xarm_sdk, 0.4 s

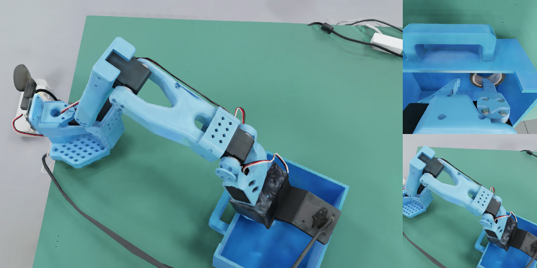R 267 -124 39, 37 -18 -91, 45 89 1, 29. Camera 167 -305 583, 0 48 -88, 100 1 0
arm.set_servo_cartesian([267.1, -124.1, 38.8, 179.6, 24.5, 153.3])
arm.set_gripper_position(211)

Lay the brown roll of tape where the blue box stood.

arm.set_servo_cartesian([271.6, -121.5, 25.5, 179.6, 23.5, 154.1])
arm.set_gripper_position(216)
